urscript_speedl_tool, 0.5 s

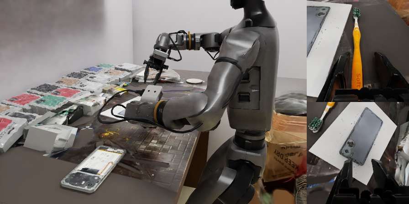R -11 258 958, -29 81 -50, -94 -34 0, 31. L 24 327 764, 39 45 80, 90 -2 -43, 37. Camera 339, 0 33 94, 100 -1 0

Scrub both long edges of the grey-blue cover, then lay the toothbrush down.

speedl(in_tool([0.000, 0.000, 0.000, 0.00, 0.00, 0.00]), a=5) # right
rq_move(99) # right
speedl(in_tool([0.034, 0.001, -0.017, 0.00, 0.00, 0.00]), a=5) # left
rq_move(125) # left
